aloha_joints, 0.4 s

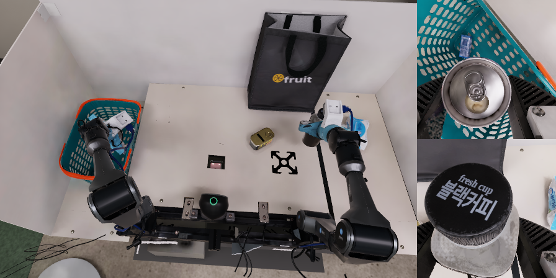R joints -6 63 -47 -3 35 1, 324 -317 330, 69 -8 -72, -7 -100 4, 67. L joints 31 72 -48 -9 43 83, 265 432 263, 43 17 -89, -60 -67 -42, 55. Camera -197 44 1093, 50 3 -87, 6 -100 0
[0.545, 1.254, -0.835, -0.149, 0.757, 1.442, 0.57, -0.098, 1.097, -0.827, -0.047, 0.612, 0.017, 0.70]

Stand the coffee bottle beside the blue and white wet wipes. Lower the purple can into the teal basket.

[0.869, 1.565, -0.873, -0.521, 0.785, 1.659, 0.15, -0.617, 1.083, -0.669, 0.352, 0.419, -0.461, 0.28]
